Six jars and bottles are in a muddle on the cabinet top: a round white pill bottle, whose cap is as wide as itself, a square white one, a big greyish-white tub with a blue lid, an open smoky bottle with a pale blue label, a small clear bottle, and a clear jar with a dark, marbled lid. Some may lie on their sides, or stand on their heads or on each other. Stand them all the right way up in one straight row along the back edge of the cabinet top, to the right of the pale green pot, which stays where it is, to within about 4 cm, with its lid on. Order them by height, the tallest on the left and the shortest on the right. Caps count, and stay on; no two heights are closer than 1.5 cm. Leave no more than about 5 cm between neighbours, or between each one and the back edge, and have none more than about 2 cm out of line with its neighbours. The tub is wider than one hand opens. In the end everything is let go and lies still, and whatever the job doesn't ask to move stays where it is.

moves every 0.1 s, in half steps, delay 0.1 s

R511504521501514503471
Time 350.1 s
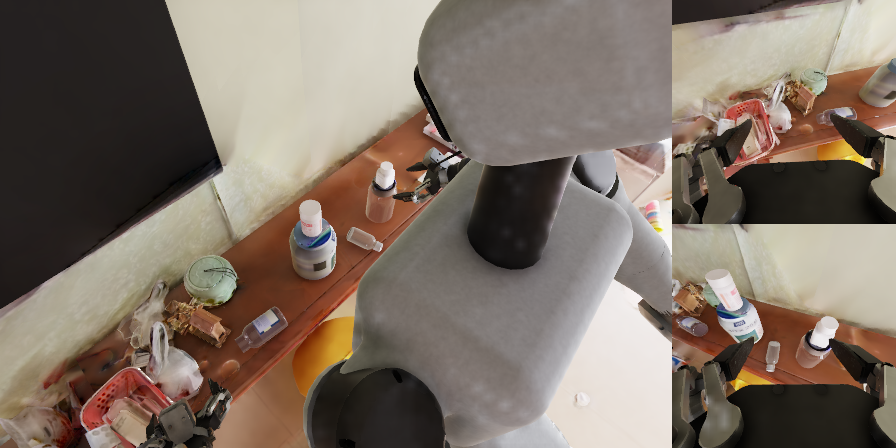C555 R536685415427559535542499591101e638646310 L425686288453559566582501557100e542639197

R524506544502530507471
R525508546503534510480e486498471
R521510540503528508494e503488486
R519514529501520503500
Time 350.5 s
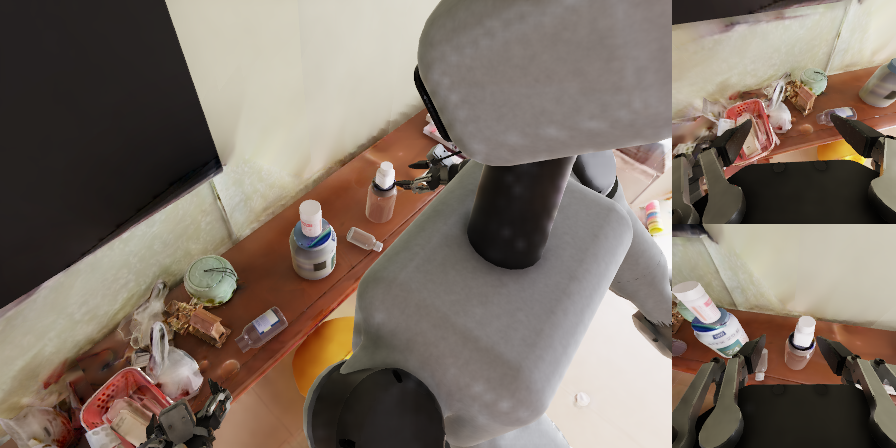C555 R540686423432554550559499581073e634647305 L425686288453559566582501557100e542639197

R509508514499512502500
R498510510501510503500e514488508
R495514513501512503500e522484515
R492520505499508502500
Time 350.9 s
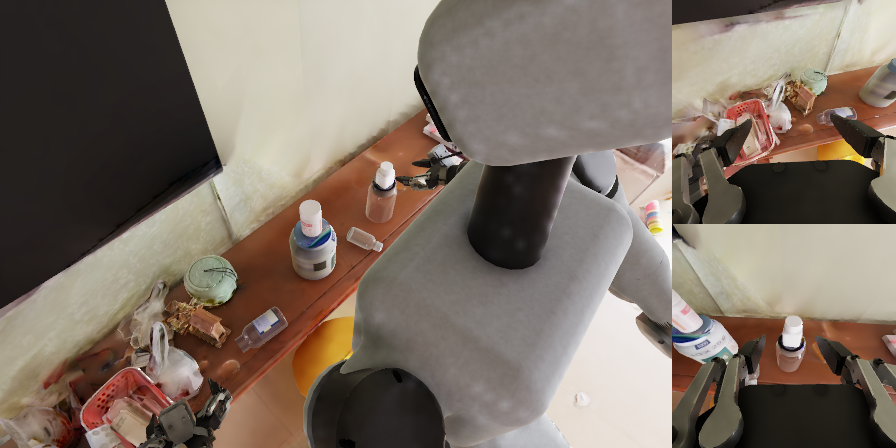C555 R541687428437552558568499574073e635646305 L425686288453559566582501557100e542639197

R492514505499508502500
R495510509501508503500e517488517
R495510507501508503500e529480526
R495516502500506500500
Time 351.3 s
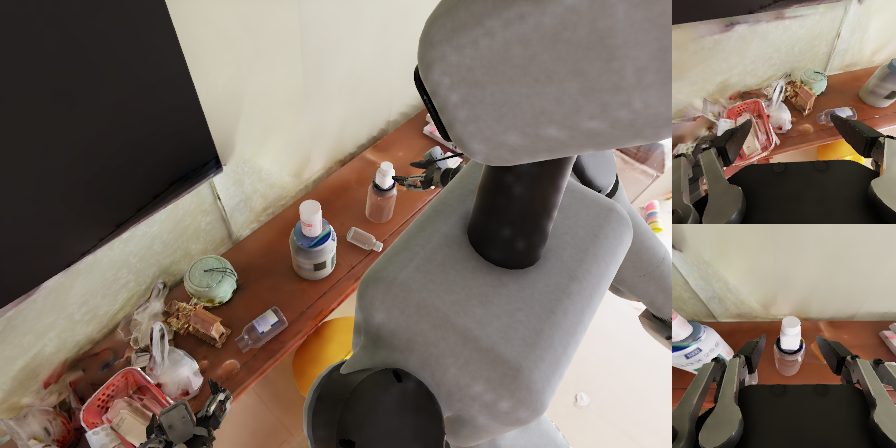C555 R540689430440550563572500569073e637645307 L425686288453559566582501557100e542639197

R495514502500506500500
R496506505e521486523
Re525482525
R500506496
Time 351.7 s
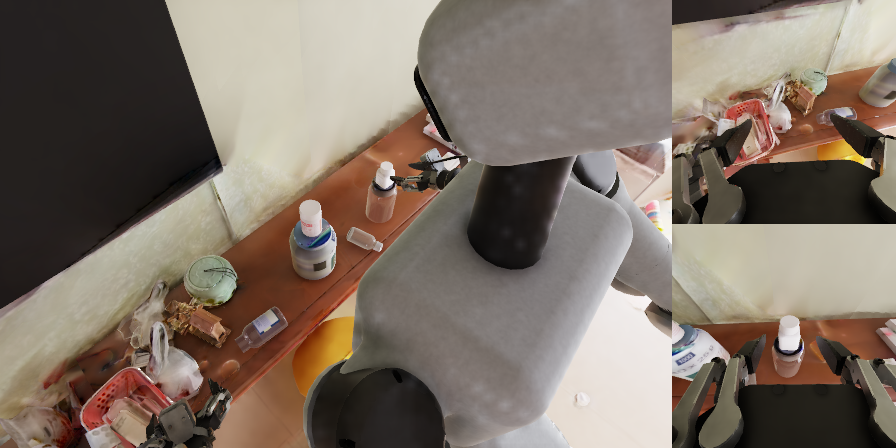C555 R539691431442549565575500566073e639644310 L425686288453559566582501557100e542639197

R501504496
hold
hold
hold
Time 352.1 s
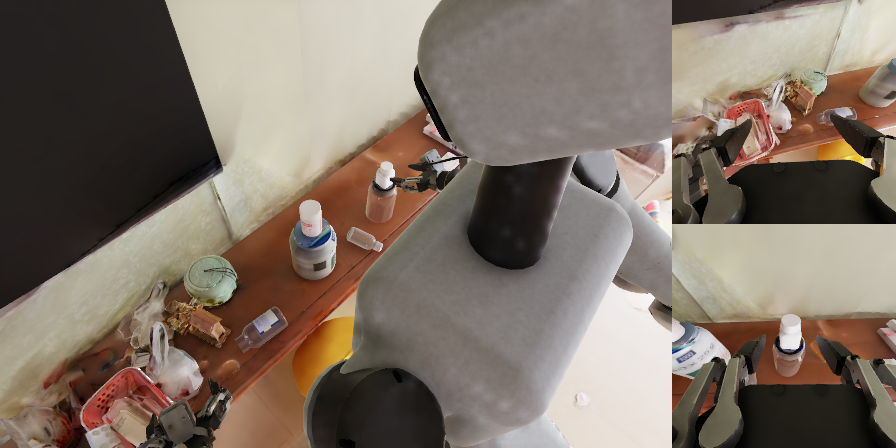C555 R539691430442550565574500567073e640644311 L425686288453559566582501557100e542639197

R488520515
R476538529
R469544535499502502500
R470546533e493534557
R472540528e499522553
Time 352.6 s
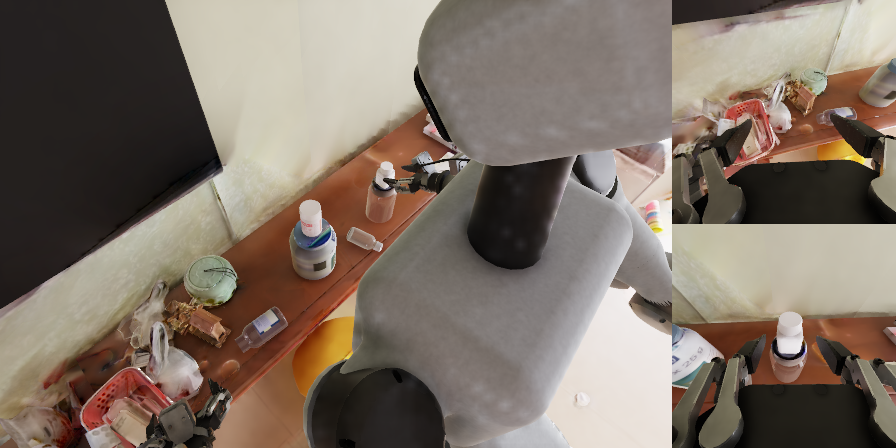C555 R535698436443550565575500566073e638649317 L425686288453559566582501557100e542639197

R476532523
R483522515
R489514511
R495506507500500500460
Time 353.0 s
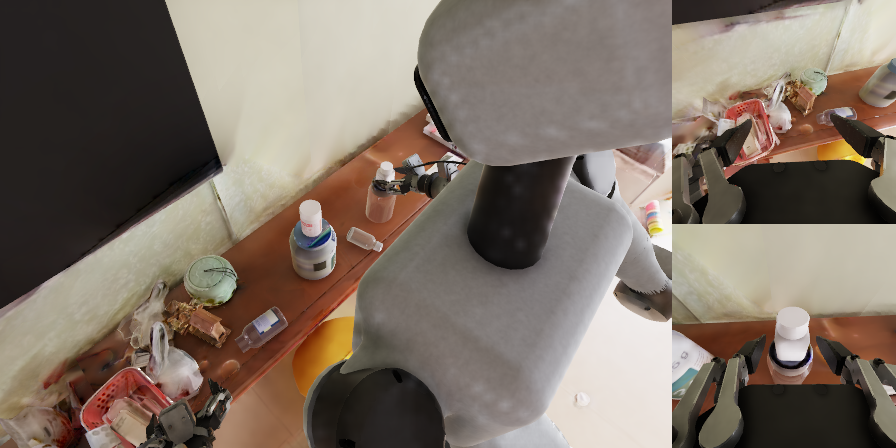C555 R531704440443550565575500566073e637653324 L425686288453559566582501557100e542639197

R499500504501500498460
R499498502501500498460
R497498501500500500460
R496498500500500500460
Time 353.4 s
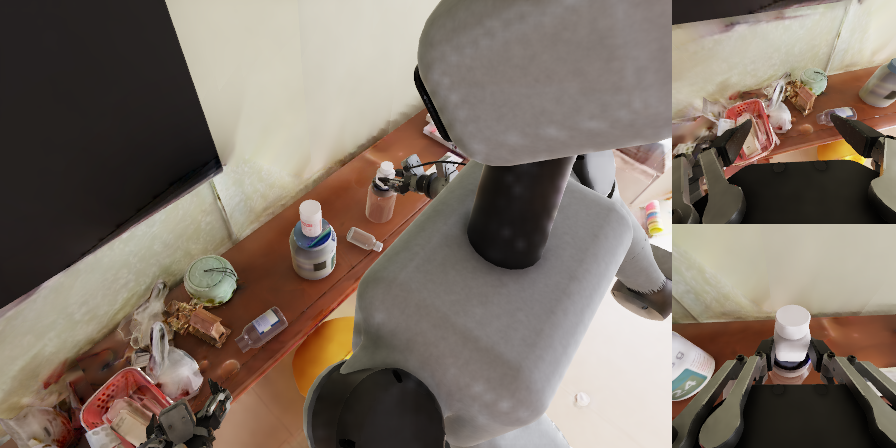C555 R531705440443550565575500566042e637654325 L425686288453559566582501557100e542639197

R498498499500500500460
R498498499500500500460
R496484509
R495470519
R491472546
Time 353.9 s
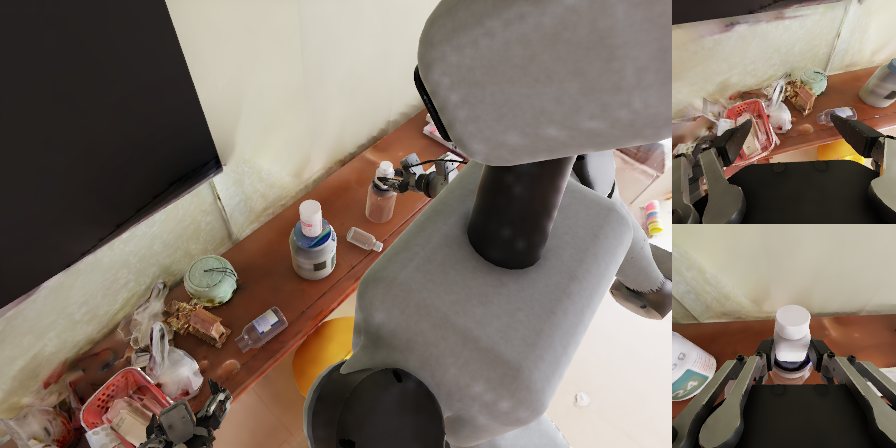C555 R531704441443551565575500566042e636655327 L425686288453559566582501557100e542639197

R489486562502498501490e495516562
R488502570e494516571
R490512571
R488518568
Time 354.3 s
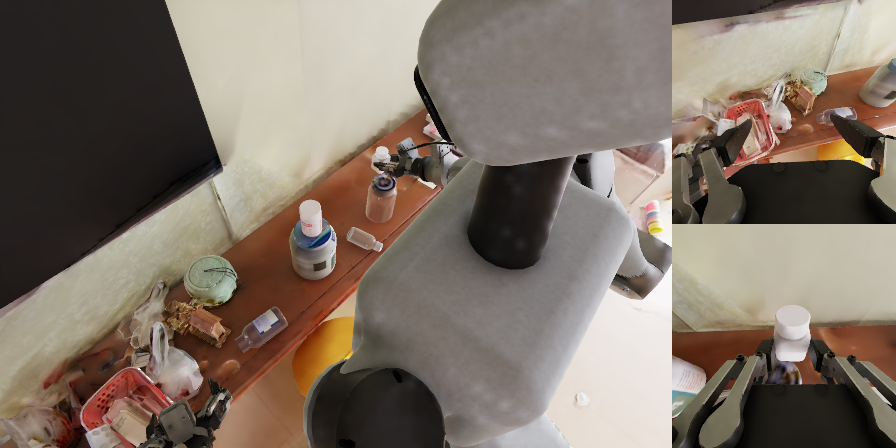C555 R528701453442550565575500567042e635657337 L425686288453559566582501557100e542639197

R487520566500498500490
R487520566
R489518567
R487520566e482504564
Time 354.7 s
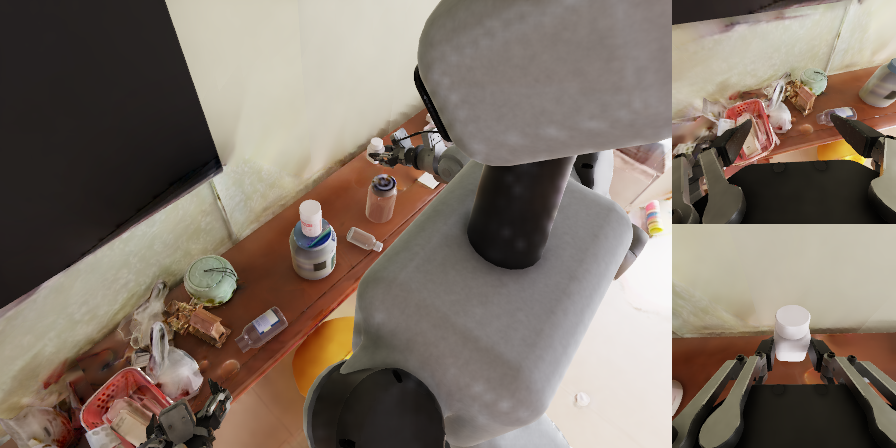C555 R525705466442550564574500567042e631661349 L425686288453559566582501557100e542639197

R487524566500498500490e482502564
R490530565
R491536563
R489542556
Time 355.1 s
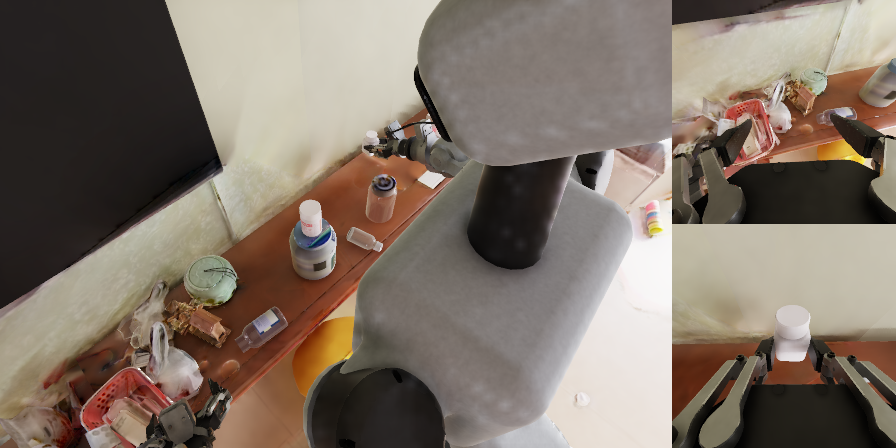C555 R522709479441550563573500568042e626662361 L425686288453559566582501557100e542639197

R491546552
R493554545500498500490
R495558541
R500568532
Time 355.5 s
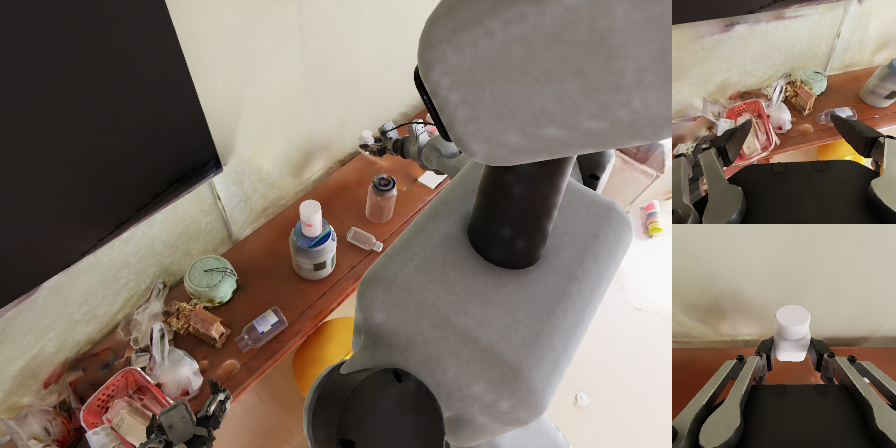C555 R520718489440549563572500569042e620664369 L425686288453559566582501557100e542639197

R500568523
R500546511
R499540504
R496538505500498500490
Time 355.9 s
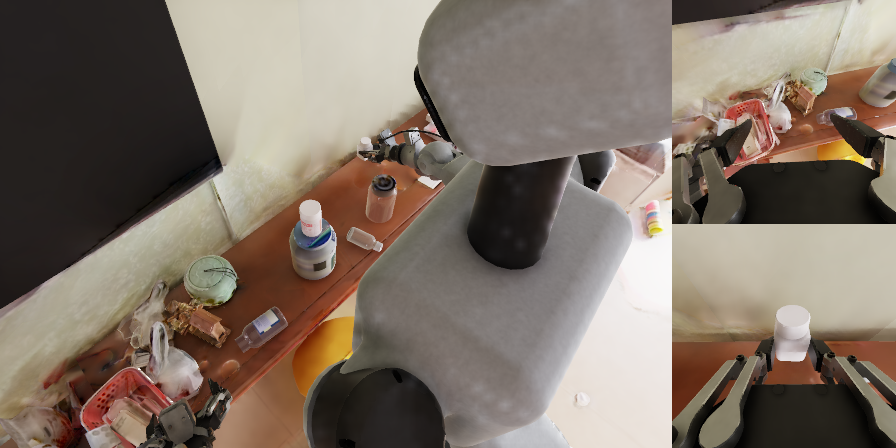C555 R520729493440550563572499569042e614666372 L425686288453559566582501557100e542639197

R498544499
R502534501
R500526500
R498522499
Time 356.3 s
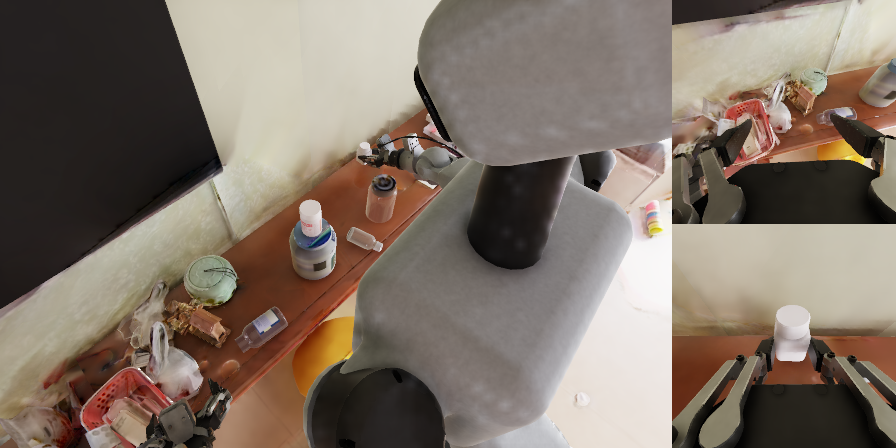C555 R520735493440550562572499570042e611667373 L425686288453559566582501557100e542639197

R499520497
R499516497
R498514499
R496514499
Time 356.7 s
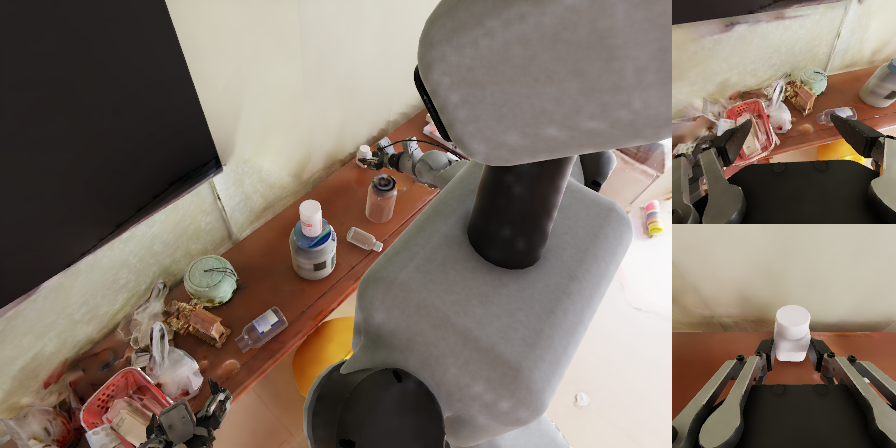C555 R520738494440550562572499570042e610668374 L425686288453559566582501557100e542639197

R497516497
R497514497
R499508497
hold
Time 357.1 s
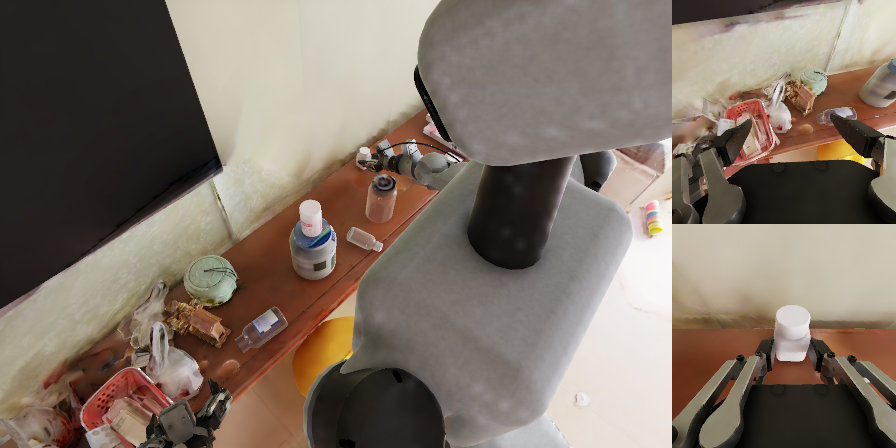C555 R520741493440550562572499570042e609668374 L425686288453559566582501557100e542639197

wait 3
R498502499499498502517
R498500499499498502517
R502500501500500500515
R500500500500500500506
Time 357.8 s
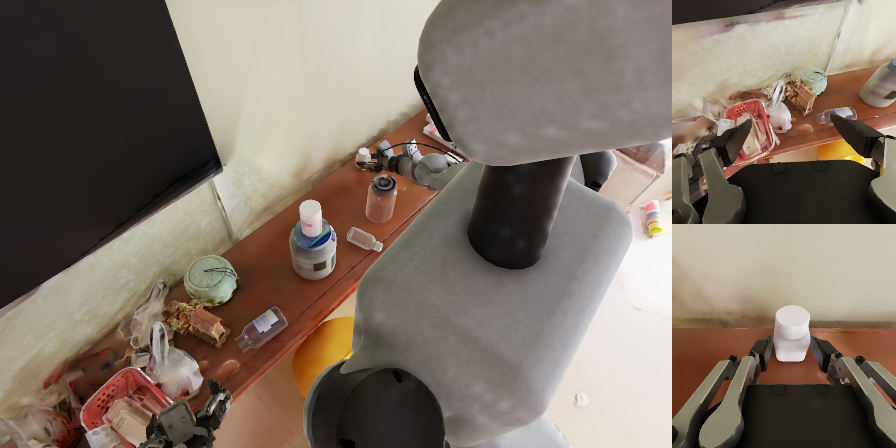C555 R519741493439550562571500570055e608668374 L425686288453559566582501557100e542639197

hold
hold
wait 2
R509476493
R517452483
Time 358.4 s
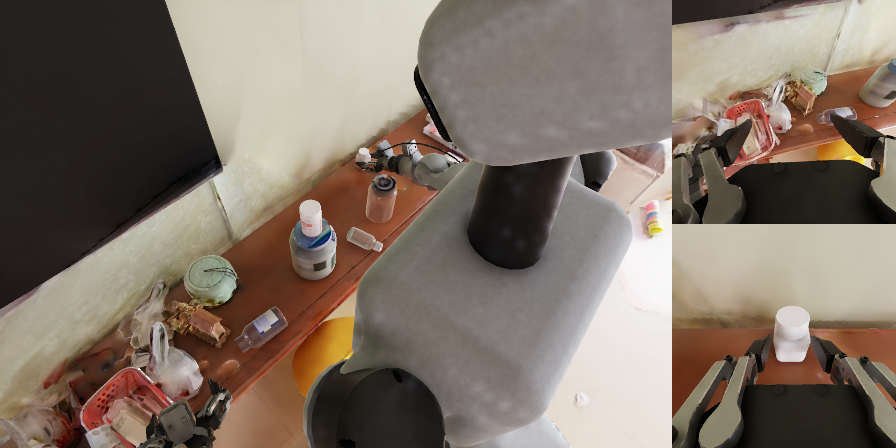C555 R519740493439550562571500570058e610668374 L425686288453559566582501557100e542639197

R519434478501496498500
R515432472499492497500
R509432467499488497527
R504434461499486497527
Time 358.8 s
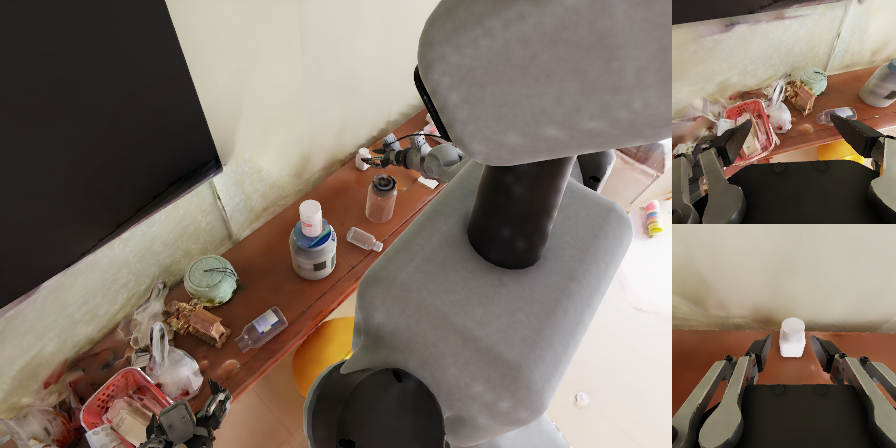C555 R523729487438552558569501573062e619664371 L425686288453559566582501557100e542639197

R500440455498484495518
R495444451498484495505
R490446449498486495500
R489450446497486497500
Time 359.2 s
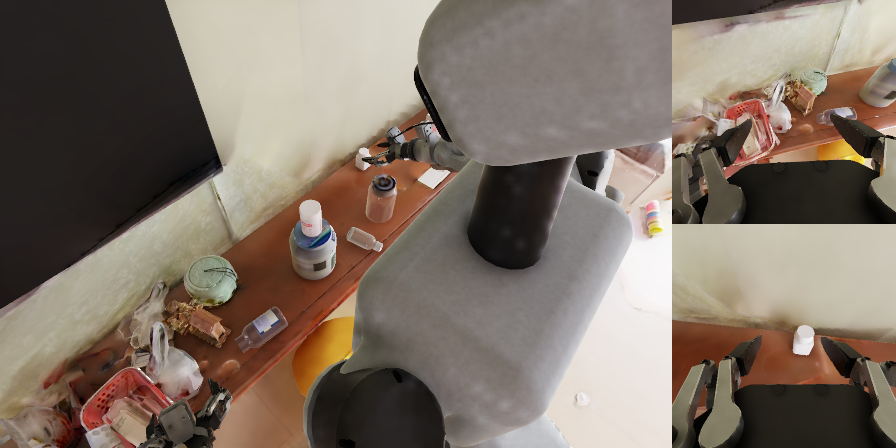C555 R523718478434555550561500579084e629657370 L425686288453559566582501557100e542639197

R483450444499484497500
R483454444500484496500
R480458441498486495500
R480460441498486495500
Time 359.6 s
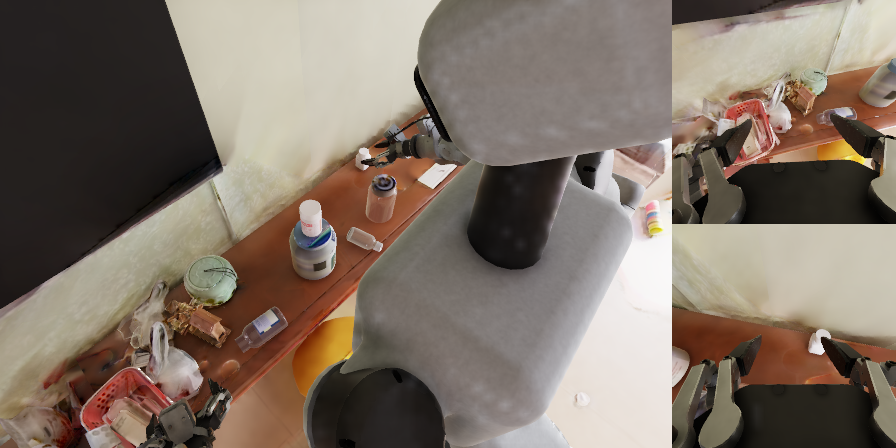C555 R520710466431559542552500585084e635651369 L425686288453559566582501557100e542639197

R478460440500484496500
R476462441500484496500
R474464440498486495500
R474464439498486495500e524456522
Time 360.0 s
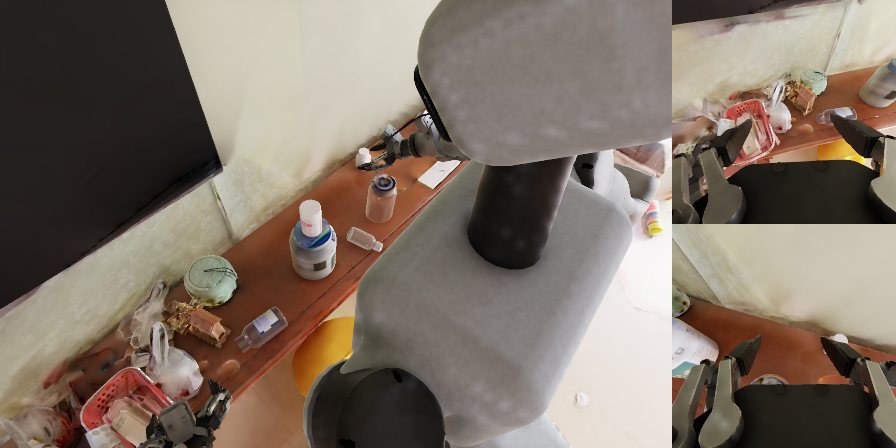C555 R516703454429562534543500590084e639646369 L425686288453559566582501557100e542639197

R473466438500484496500e523448528
R473470438500484494500
R473474436498484495500
R471470437500484496500e511454532
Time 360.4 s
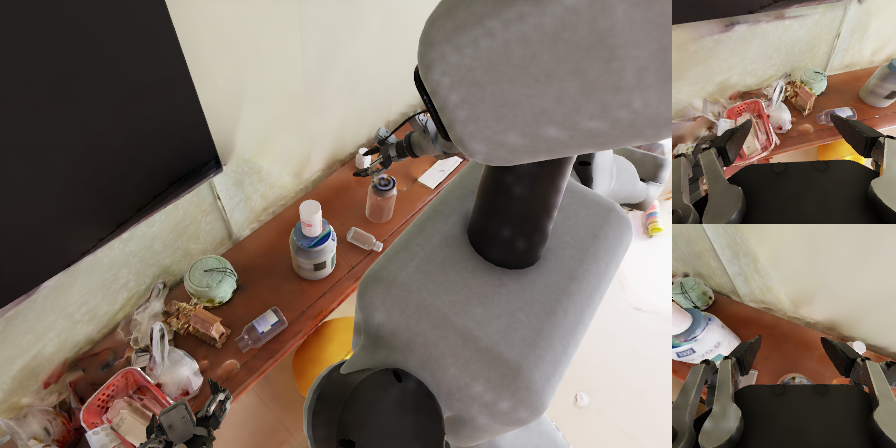C555 R511697442428565525533500594084e642638374 L425686288453559566582501557100e542639197

R472470440500486496500e510444540
R471474435500484494500
R472476433498484493500
R469472436500484496500e496452543
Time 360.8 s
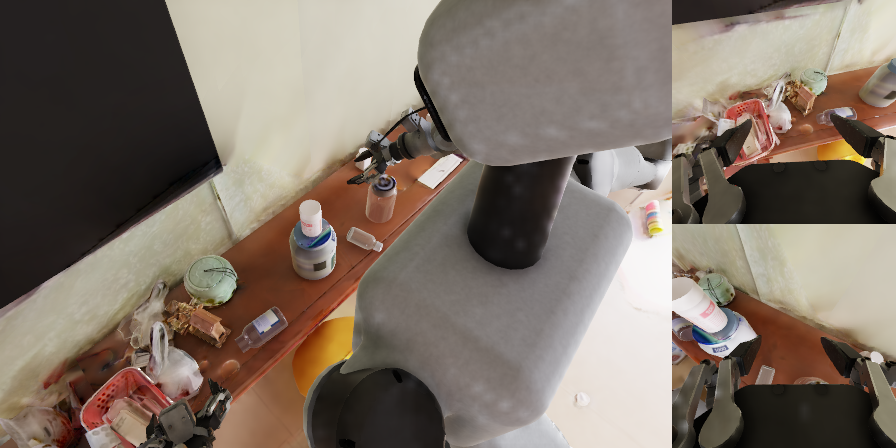C555 R505692429429568517524500597084e643630381 L425686288453559566582501557100e542639197

R468470438501484496500e495440552
R473476436500484494500
R474478434498484493500
R471472437500484496500e479442554
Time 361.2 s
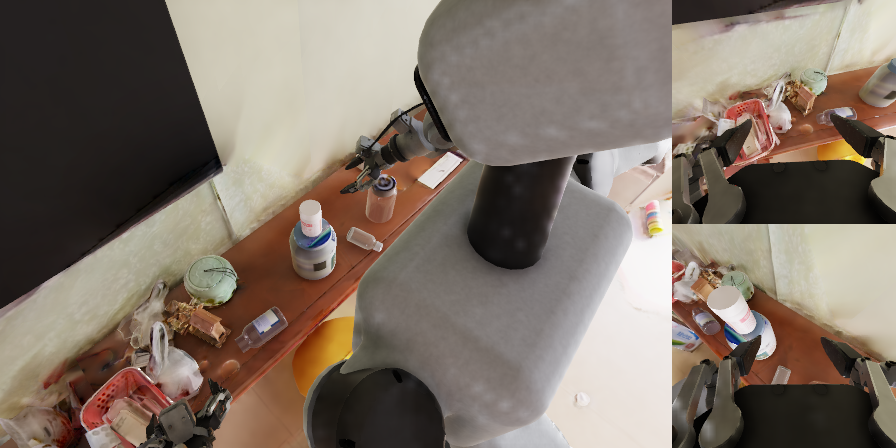C555 R499687417430571509513501599084e641621389 L425686288453559566582501557100e542639197

R469470436501484496500e473424565
R473476436502484494500
R484486459501490496500
R486490475501494498500e471426542
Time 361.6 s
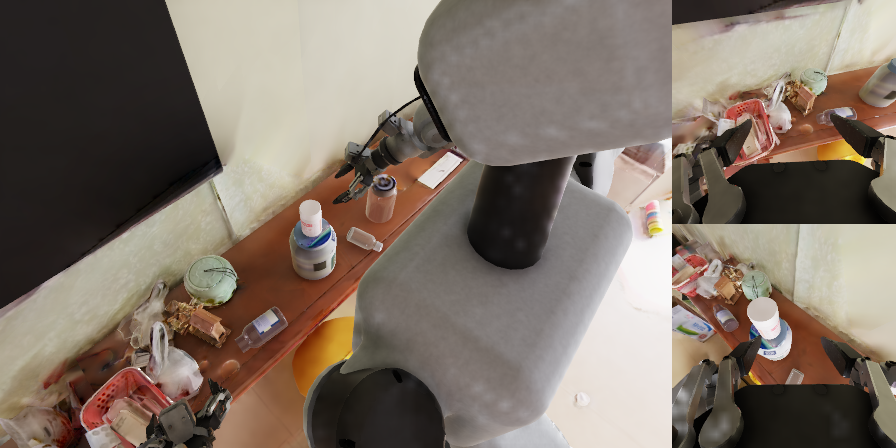C555 R494682405432574502503500600084e635608400 L425686288453559566582501557100e542639197

R484492475501494498500e446370561
R486494469502490494500
R493498469502492494500
R493498480501494498500
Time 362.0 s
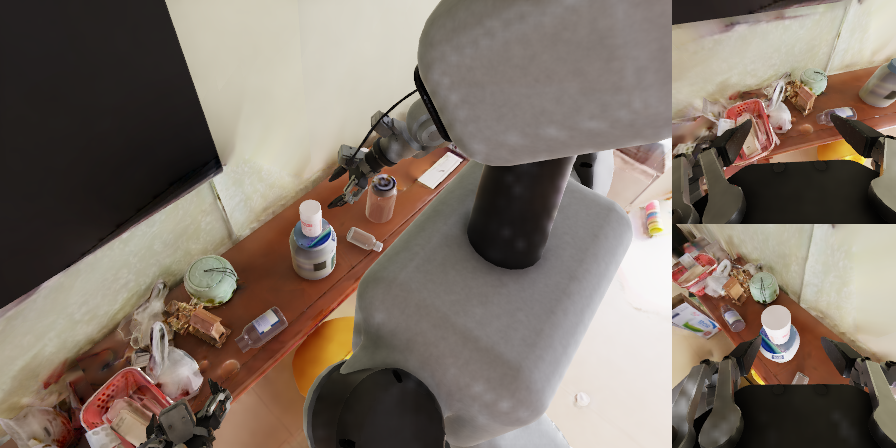C555 R491680400433575499499500600084e625587410 L425686288453559566582501557100e542639197

R491504484499494497500
R487506489
R487508490503496499500
R492506493
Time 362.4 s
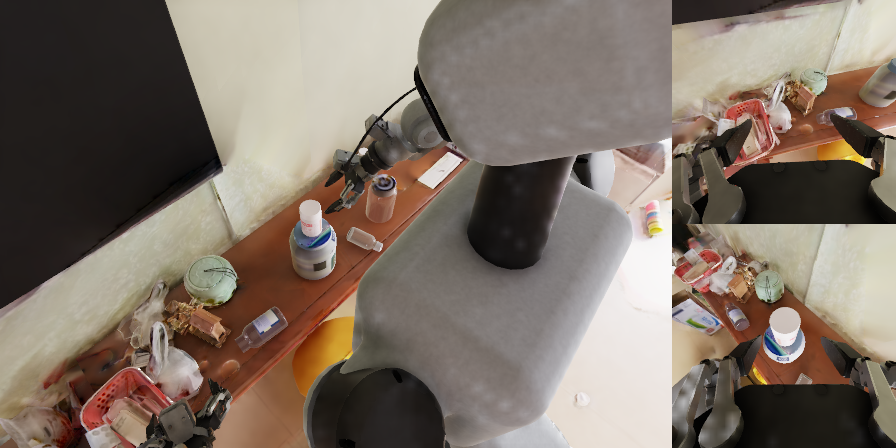C555 R489680396435576497496500600084e618580414 L425686288453559566582501557100e542639197

R493504495
R491504495501498498500
R492504493
R491504495500496500500
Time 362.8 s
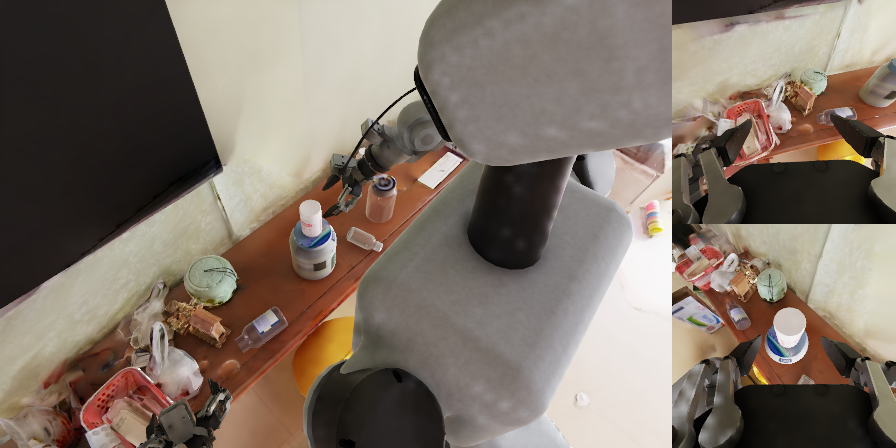C555 R487682395436576496494500600084e613577416 L425686288453559566582501557100e542639197

R491506495
R492504499
R496500499
hold
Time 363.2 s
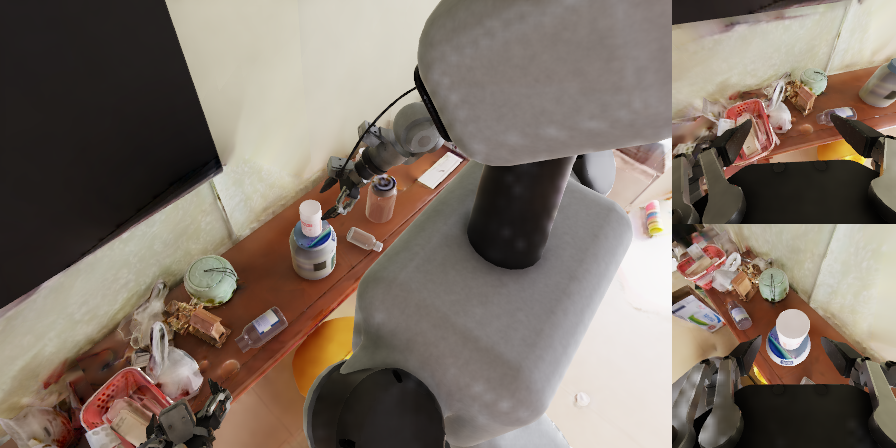C555 R486683394436576495493500600084e609576418 L425686288453559566582501557100e542639197

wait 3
R487518501
R475540503
R476552501
R477552500
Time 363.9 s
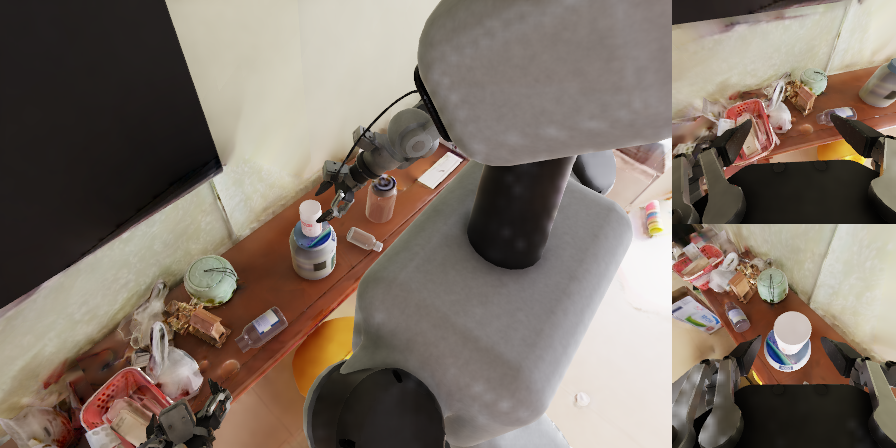C555 R483687394435576495493500600084e602575420 L425686288453559566582501557100e542639197

R479544498
R485536501
R489524500
R491516501
